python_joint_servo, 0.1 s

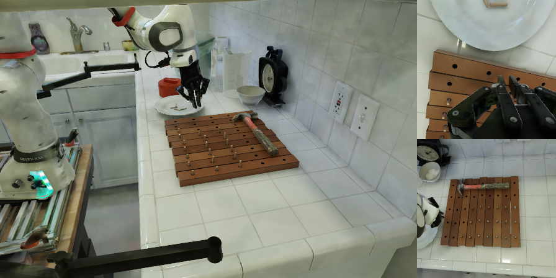R joints -1 2 17 -137 -9 147 96, 514 139 79, 15 -3 -99, 95 30 14, 15. Camera 344 -796 500, 19 83 -52, 97 -23 0
arm.servo_j([-0.025, 0.028, 0.305, -2.395, -0.163, 2.563, 1.678])
arm.gripper.move(0.015)

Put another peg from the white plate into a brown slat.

arm.servo_j([-0.015, -0.025, 0.325, -2.455, 0.240, 2.599, 1.486])
arm.gripper.move(0.014)
